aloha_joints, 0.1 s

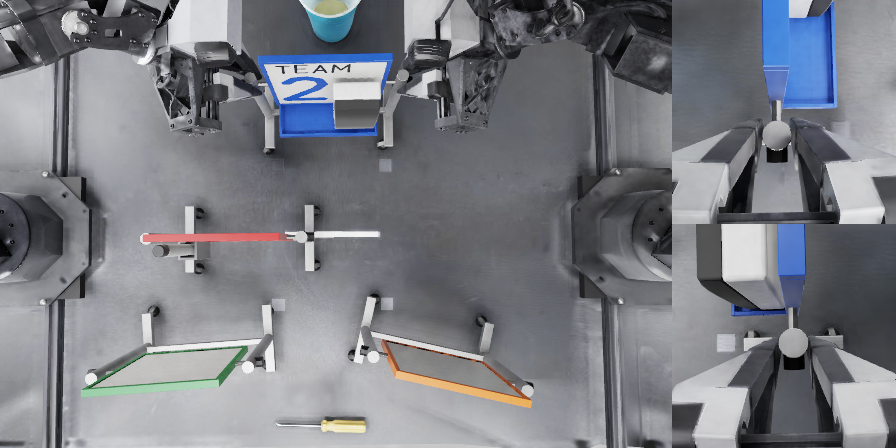R joints -36 -5 27 28 43 -54, 188 -92 169, -1 56 -83, 100 2 0, 14. L joints 36 -6 28 -30 41 53, 185 92 172, 1 -58 -82, -100 -2 0, 14. Camera -7 -9 722, 4 0 -100, 0 -100 0
[0.620, -0.098, 0.483, -0.517, 0.724, 0.929, 0.25, -0.636, -0.080, 0.465, 0.489, 0.752, -0.937, 0.24]

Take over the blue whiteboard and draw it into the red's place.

[0.617, -0.100, 0.482, -0.522, 0.733, 0.934, 0.00, -0.630, -0.075, 0.461, 0.489, 0.753, -0.939, 0.00]
